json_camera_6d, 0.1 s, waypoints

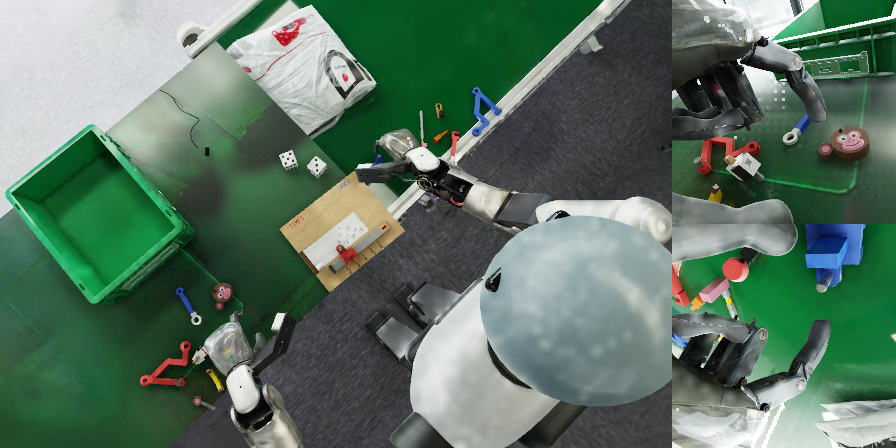R 131 -184 1286, -17 19 97, -40 -91 11, 47, tips 95 93 104, 39 155 136, 15 103 70, -4 109 76, -20 105 68. L -206 248 1063, 1 -6 100, 67 75 3, 55, tips 98 -97 97, 41 -161 135, 15 -101 70, -3 -112 70, -17 -107 70. Camera 1236, -1 -18 -98
{"right": {"position": [0.131, -0.184, 1.286], "rotation": [-0.903, 0.363, -0.229, -0.395, -0.912, 0.113], "gripper": 0.047, "thumb": [0.095, 0.093, 0.104], "index": [0.039, 0.155, 0.136], "middle": [0.015, 0.103, 0.070], "ring": [-0.004, 0.109, 0.076], "little": [-0.020, 0.105, 0.068]}, "left": {"position": [-0.206, 0.248, 1.063], "rotation": [0.746, -0.664, -0.049, 0.665, 0.746, 0.034], "gripper": 0.055, "thumb": [0.098, -0.097, 0.097], "index": [0.041, -0.161, 0.135], "middle": [0.015, -0.101, 0.070], "ring": [-0.003, -0.112, 0.070], "little": [-0.017, -0.107, 0.070]}}

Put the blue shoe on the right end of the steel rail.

{"right": {"position": [0.131, -0.185, 1.288], "rotation": [-0.904, 0.360, -0.229, -0.392, -0.913, 0.111], "gripper": 0.051, "thumb": [0.095, 0.093, 0.104], "index": [0.039, 0.154, 0.136], "middle": [0.015, 0.103, 0.070], "ring": [-0.004, 0.109, 0.076], "little": [-0.020, 0.105, 0.068]}, "left": {"position": [-0.206, 0.247, 1.063], "rotation": [0.746, -0.664, -0.049, 0.665, 0.746, 0.035], "gripper": 0.060, "thumb": [0.098, -0.097, 0.097], "index": [0.041, -0.160, 0.135], "middle": [0.015, -0.101, 0.070], "ring": [-0.003, -0.112, 0.070], "little": [-0.017, -0.107, 0.070]}}
